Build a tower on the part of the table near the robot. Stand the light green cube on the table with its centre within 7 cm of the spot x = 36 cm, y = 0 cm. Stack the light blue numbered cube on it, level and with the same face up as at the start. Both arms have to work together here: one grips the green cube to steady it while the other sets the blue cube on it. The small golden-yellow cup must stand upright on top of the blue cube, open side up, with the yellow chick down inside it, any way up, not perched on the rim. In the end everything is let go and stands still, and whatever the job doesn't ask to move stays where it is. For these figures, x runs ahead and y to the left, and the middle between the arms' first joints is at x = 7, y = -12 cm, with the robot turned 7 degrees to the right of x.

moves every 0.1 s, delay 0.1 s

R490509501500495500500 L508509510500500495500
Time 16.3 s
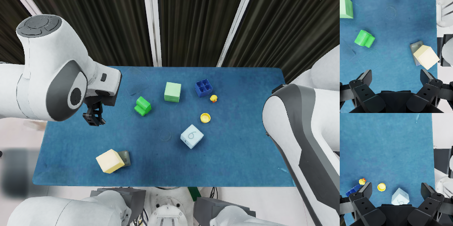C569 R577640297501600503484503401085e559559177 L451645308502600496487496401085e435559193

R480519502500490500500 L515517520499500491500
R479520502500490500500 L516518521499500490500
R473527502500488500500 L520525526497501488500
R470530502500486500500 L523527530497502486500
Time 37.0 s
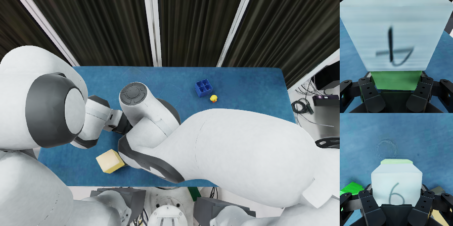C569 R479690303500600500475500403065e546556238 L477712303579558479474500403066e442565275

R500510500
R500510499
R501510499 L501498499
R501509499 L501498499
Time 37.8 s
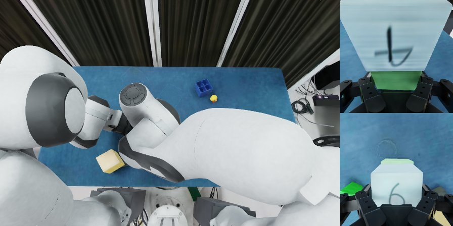C569 R479692303501600500475500403077e546556239 L477712303579557479474500403066e442565275

R500490500 L499500500500500501519
R500473501 L499500500500500501519
R508460503 L499500500500500501519
R517451503 L499500500500500501513
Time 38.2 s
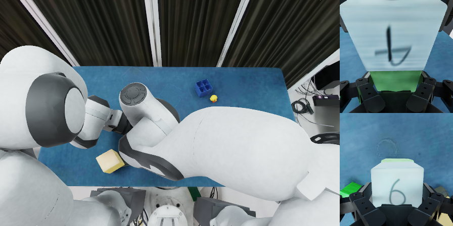C569 R479691304500600500474500403084e546556239 L478712303580557479474500403076e442565275

R523450502 L499500500500500501505
R533465503 L492496502
R541481504 L486491503
R548496505 L480487504
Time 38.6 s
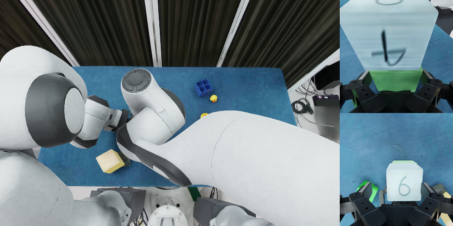C569 R484679308501600502473502404084e550554232 L477711304580557479474501403085e441565274

R551507505 L473481505
R551511505 L468476506
R547512506 L465473507
R545512507500498503500 L465470508
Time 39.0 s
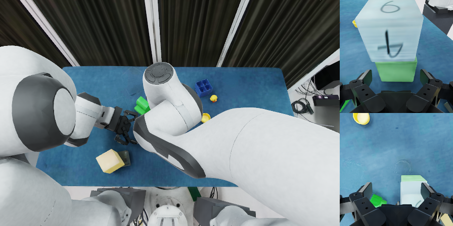C569 R499681312503600500473501404084e552553230 L470707306580557480474502403085e439562271

R544512507500498503500 L466469507
R544512508500499503500 L467469507497500501500
R544513508500499503491 L467469506497500501500
R543514510500499503491 L467469506497500502500
